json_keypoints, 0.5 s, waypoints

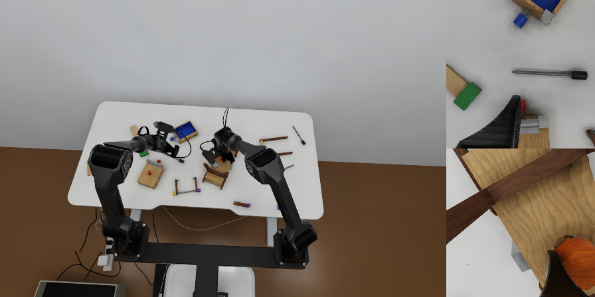R 388 -26 90, 1 0 -100, 75 67 0, 35. L 394 231 147, 31 -12 -94, -34 -94 0, 99. Camera -146 -27 1200, 47 0 -89, 5 -100 2
{"right": {"points": [387.5, -25.6, 210.5, 367.6, -44.4, 90.4, 409.0, -7.5, 90.5]}, "left": {"points": [356.2, 244.6, 259.9, 373.2, 174.6, 146.9, 414.0, 286.9, 146.6]}}

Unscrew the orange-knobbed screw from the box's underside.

{"right": {"points": [386.7, -25.1, 210.5, 358.4, -52.6, 90.4, 416.2, 2.0, 90.6]}, "left": {"points": [355.5, 245.4, 260.1, 372.7, 174.7, 147.4, 413.9, 287.2, 146.8]}}
